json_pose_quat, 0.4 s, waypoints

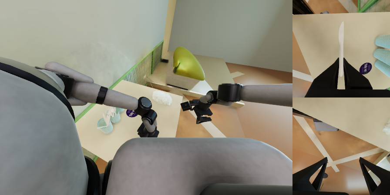R 344 -237 230, -2 1 -100, 100 1 -2, 90. L 237 68 156, -8 26 -96, 49 85 19, 11. Base. Camera 62 61 682, 69 -1 -72, 0 -100 1
{"right": {"position": [0.344, -0.237, 0.230], "rotation": [0.008, -0.704, -0.710, 0.004], "gripper": 0.090}, "left": {"position": [0.237, 0.068, 0.156], "rotation": [0.071, -0.245, -0.960, -0.117], "gripper": 0.011}, "base": [0.000, 0.000, 0.000]}

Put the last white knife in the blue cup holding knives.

{"left": {"position": [0.276, 0.149, 0.222], "rotation": [-0.019, -0.062, -0.986, -0.156], "gripper": 0.007}, "base": [0.000, 0.000, 0.001]}
